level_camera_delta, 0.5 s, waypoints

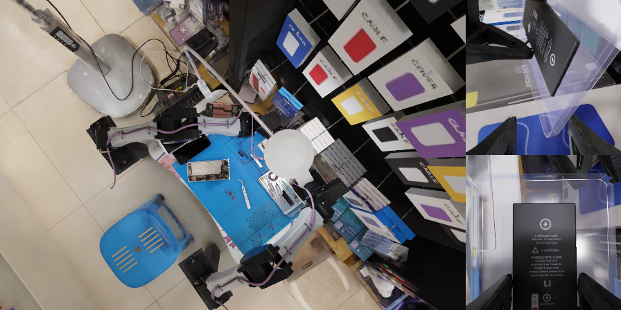R 260 1149 -14, -9 86 51, 79 -25 56, 46. L 237 1142 75, 81 27 -52, -19 96 19, 37. Camera 1195, 0 100 5, 100 0 0

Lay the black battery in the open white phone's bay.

R501500501501499499495 L501499502500499500501
